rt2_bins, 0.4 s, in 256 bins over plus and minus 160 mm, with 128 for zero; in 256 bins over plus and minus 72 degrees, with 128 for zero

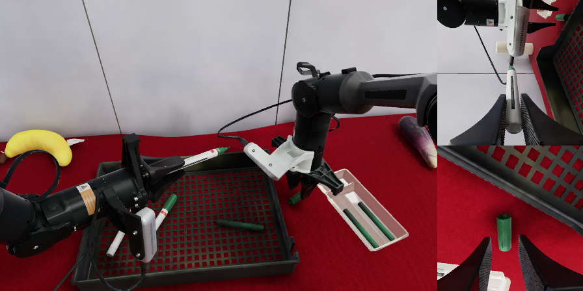R 406 -175 38, -3 -1 -100, 86 51 -3, 25. L 366 58 167, 54 -83 -16, -17 8 -98, 13. Camera -16 6 570, 73 -4 -69, -8 -100 -3

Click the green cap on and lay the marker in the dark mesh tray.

0 129 126 121 128 128 127 189 128 128 128 128 128 128 255
